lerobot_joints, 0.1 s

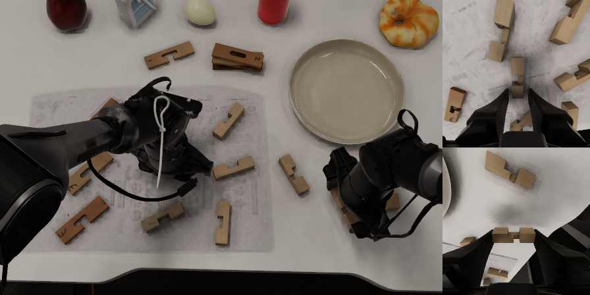R joints 30 99 -45 2 39 92, 229 -174 47, -2 3 -100, -91 -42 0, 69. L joints -38 113 -63 3 43 -22, 284 113 21, 0 0 -100, -24 -97 1, 34. Camera -1 26 859, 37 0 -93, 4 -100 1
{"right_j1.pos": 29.8, "right_j2.pos": 98.6, "right_j3.pos": -44.7, "right_j4.pos": 2.1, "right_j5.pos": 38.6, "right_j6.pos": 92.5, "right_grip.pos": 69, "left_j1.pos": -37.7, "left_j2.pos": 113.1, "left_j3.pos": -63.2, "left_j4.pos": 2.7, "left_j5.pos": 42.8, "left_j6.pos": -22.2, "left_grip.pos": 34}

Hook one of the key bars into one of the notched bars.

{"right_j1.pos": 29.8, "right_j2.pos": 98.6, "right_j3.pos": -44.7, "right_j4.pos": 2.1, "right_j5.pos": 38.6, "right_j6.pos": 92.5, "right_grip.pos": 57, "left_j1.pos": -37.2, "left_j2.pos": 113.4, "left_j3.pos": -62.5, "left_j4.pos": 2.5, "left_j5.pos": 42.1, "left_j6.pos": -21.8, "left_grip.pos": 34}
